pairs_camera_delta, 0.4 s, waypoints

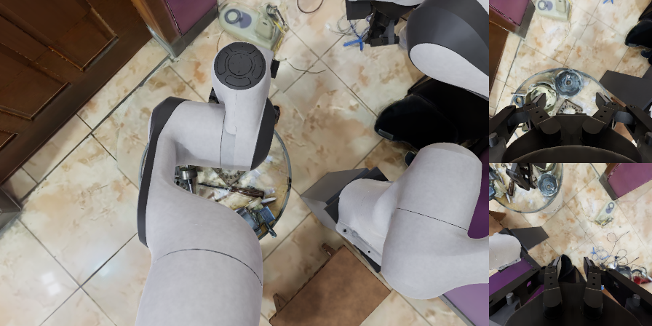R 216 -242 658, 0 5 100, -9 -99 5, 40. L 1 -111 827, 2 5 100, 96 29 -3, 85. Camera 982, 0 -5 -100

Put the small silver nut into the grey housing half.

R: position x=+0 y=+0 z=+0 | L: position x=-2 y=-4 z=+3 rotation rx=+0.0 ry=-1.1 rz=-0.5 grip=-1
